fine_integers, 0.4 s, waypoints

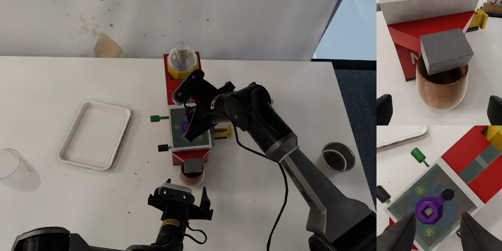R 373 -38 266, 44 36 -82, 79 -60 16, 41. L 241 -17 92, 85 -19 -50, -22 -98 0, 92. Camera -5 -18 854, 50 0 -86, 2 -100 1
37275,-3836,26593,-25584,-13443,-8783,4100,24102,-1654,9244,26099,-2939,15149,9170

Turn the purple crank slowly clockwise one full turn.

38257,-4500,27434,-25658,-13239,-9444,4222,24111,-1636,9255,26064,-3037,15145,9217
